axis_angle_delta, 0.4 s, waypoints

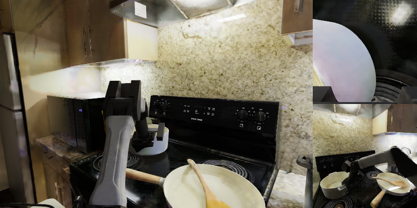R 426 366 52, 40 21 -89, -76 -46 -45, 34. Camera -139 -260 386, 74 65 -14, 66 -75 -3

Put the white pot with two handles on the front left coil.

position: -0.2 1.7 4.4; rotation: 0.60 -0.75 0.28 6.8; gripper: 2.3
